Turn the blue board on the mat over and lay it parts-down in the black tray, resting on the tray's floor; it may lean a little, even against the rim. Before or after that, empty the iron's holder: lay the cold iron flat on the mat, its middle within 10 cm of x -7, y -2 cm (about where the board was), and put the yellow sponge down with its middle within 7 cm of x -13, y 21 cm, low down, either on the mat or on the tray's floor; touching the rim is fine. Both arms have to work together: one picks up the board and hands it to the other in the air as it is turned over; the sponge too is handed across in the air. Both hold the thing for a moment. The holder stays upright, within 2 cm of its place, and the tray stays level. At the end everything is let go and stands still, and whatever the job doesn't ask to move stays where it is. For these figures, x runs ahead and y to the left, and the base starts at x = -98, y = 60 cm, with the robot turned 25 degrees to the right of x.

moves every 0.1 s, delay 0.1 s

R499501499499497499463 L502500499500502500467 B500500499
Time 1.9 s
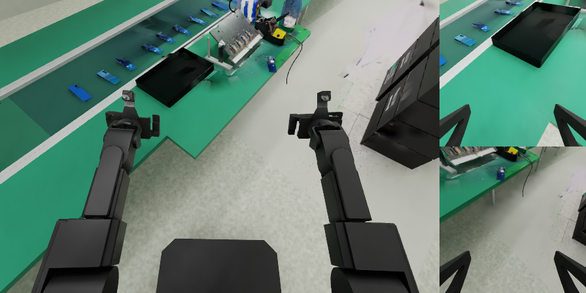C561 R579628347510550586599487496099e583609228 L442633348490553584599514502099e436609230

R499502498499494497463 L502498498501503499467
R500503494498488494475 L506496495501507498478
R502504490496482490495 L507494492502510498500
R504506486495478487500 L506492489503513498500
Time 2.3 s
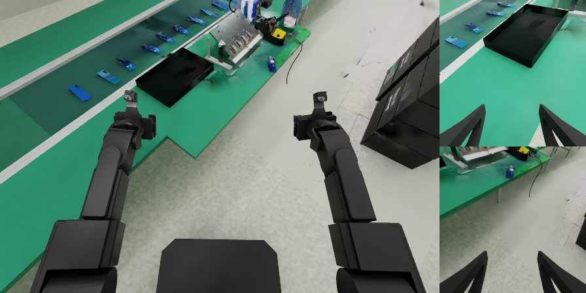C561 R576629345499552585597481513060e589607228 L445632347500552585599511493064e433608229

R502506485495475487500 L510491488502516497500
R500506485494474486500 L511491488502516498500
R501506486494474486500 L512490489503516498500
R500504487495473487500 L514492488503516497500
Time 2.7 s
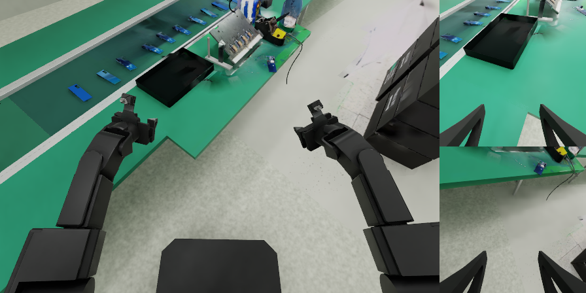C561 R574633338479562575581468549061e605599228 L451629343523549584595505471064e425606226

R501501491496474487500 L514493487503516498500
R504504491495475486500 L513493487502516498500
R503507489494474486500 L513493488502516497500
R503507489494474485500 L512493488502516498500
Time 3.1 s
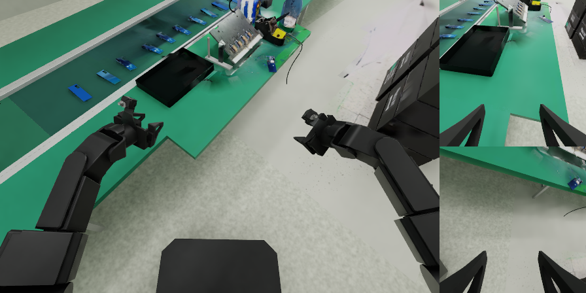C561 R571634333463572559550462578061e617590235 L458625338545543578586501449064e418602225

R506506490495475485500 L512495489502516498500
R504505489495474486500 L512496489502516497500
R504506488494474486500 L511496491501516497500
R505505489495475486500 L510495492501516498500
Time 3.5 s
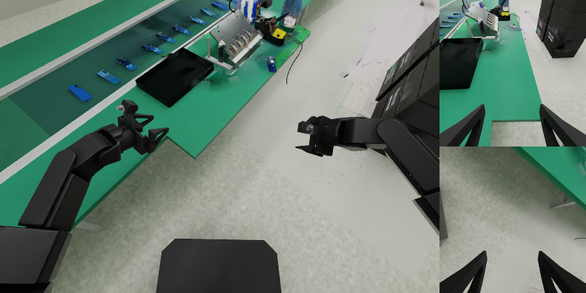C561 R570636328459583538509462592061e624580246 L465622332565537566571499430064e411598227

R504505490495475486500 L510495493502515498500
R504506488494474486500 L511495492502515497500
R504506488494474486500 L512495491501516497500
R505505488494475486500 L511495492501516497500
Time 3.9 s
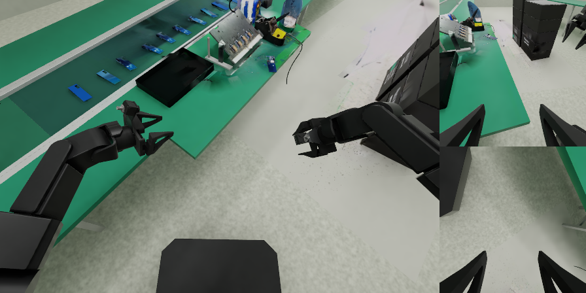C561 R569638323464592516467471590061e625570259 L471618327581531550553498415064e407595233

R505506486494475486500 L510495493502515497500
R504505486495474486500 L510496493502515498500
R502505485494473486500 L511497491501515498500
R499504487495475488500 L509497494501513498500
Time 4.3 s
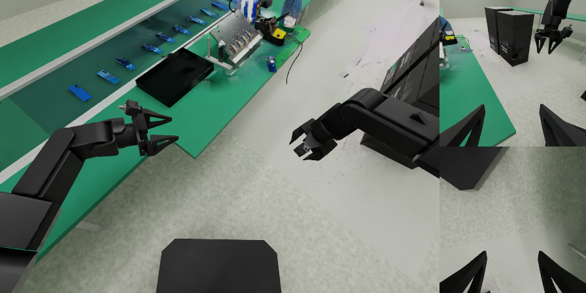C561 R570641318479598498433488574061e622560271 L478614322593523530531498405064e406592241

R498504489496478489500 L507499495501512499500
R493503491496484493500 L504500497501508500500
R491502493497489496500 L502501500501504500500
R495500498500494498500
